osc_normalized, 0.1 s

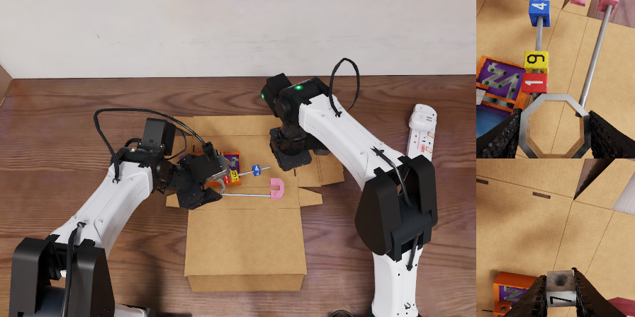R 371 -68 117, 0 3 -100, -96 -27 0, 20. L 307 104 125, 17 -62 -77, -96 -29 2, 52. Camera -13 41 818, 50 1 -87, 0 -100 -1

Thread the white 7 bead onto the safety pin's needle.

[0.000, -0.003, -0.001, 0.000, 0.000, 0.000, 1.00, 0.000, 0.000, 0.000, 0.000, 0.000, 0.000, 0.77]
